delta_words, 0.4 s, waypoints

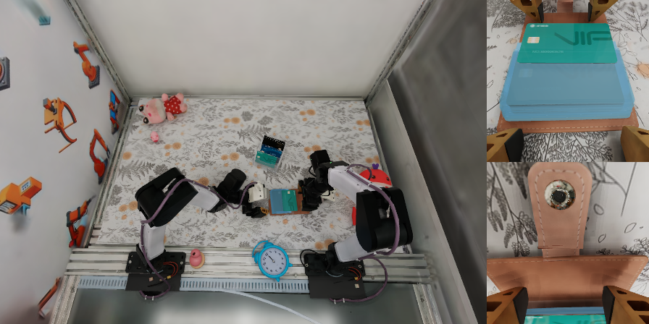R 211 925 348, -30 96 -2, 2 -1 -100, 53. L 73 934 339, 86 52 1, 2 -2 -100, 66. Camera 946, -1 87 48, 100 1 0

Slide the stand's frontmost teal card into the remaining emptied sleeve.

R right 0 close 1 L right 9 up 6 away 5 tipaway 1 ccw 1 close 1
